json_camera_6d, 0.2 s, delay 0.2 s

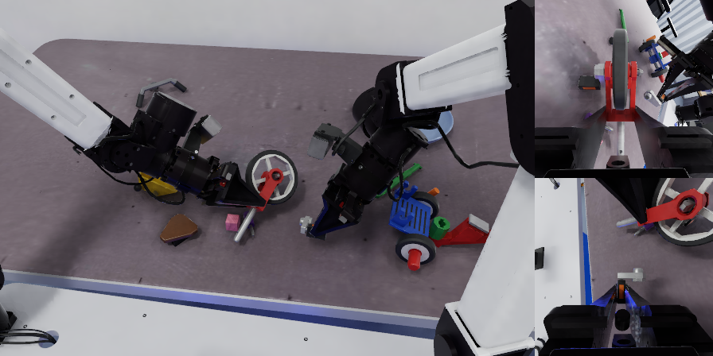R 73 73 656, -56 71 43, 27 -33 90, 10. L -22 38 711, 86 41 30, 38 -12 -92, 34. Camera 550, -1 -75 -66
{"right": {"position": [0.073, 0.073, 0.656], "rotation": [-0.782, -0.624, 0.013, 0.275, -0.325, 0.905], "gripper": 0.010}, "left": {"position": [-0.022, 0.038, 0.711], "rotation": [0.343, -0.903, 0.257, 0.379, -0.116, -0.918], "gripper": 0.034}}

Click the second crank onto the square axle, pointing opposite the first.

{"right": {"position": [0.065, 0.054, 0.654], "rotation": [-0.649, -0.713, 0.265, 0.398, -0.022, 0.917], "gripper": 0.000}, "left": {"position": [-0.022, 0.038, 0.711], "rotation": [0.343, -0.904, 0.256, 0.379, -0.116, -0.918], "gripper": 0.020}}
